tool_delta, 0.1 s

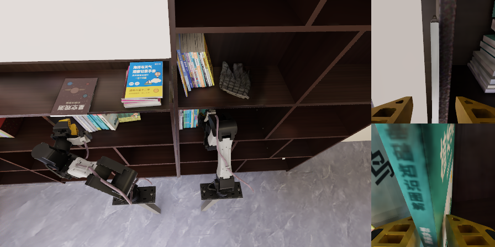R 119 925 630, -17 19 97, 96 27 11, 20. L -501 660 396, -5 0 100, 0 100 0, 38. Camera 1056, 1 86 52, 100 -1 0

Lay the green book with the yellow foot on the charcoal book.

R489513502487499507496 L500500500500500500501
